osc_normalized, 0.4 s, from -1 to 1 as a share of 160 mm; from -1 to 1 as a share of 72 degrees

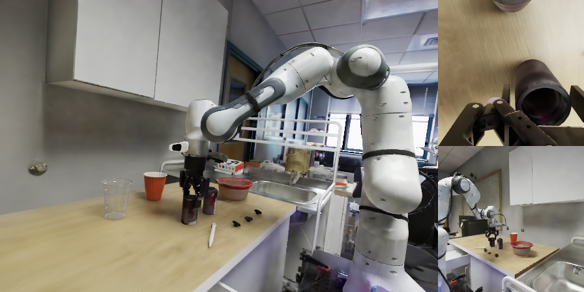R 535 182 219, 0 0 -100, -97 26 0, 69. Camera 85 741 464, 54 -84 -6, -83 -54 9

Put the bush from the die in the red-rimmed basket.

[0.012, -0.167, 0.362, -0.002, 0.001, -0.174, -0.67]
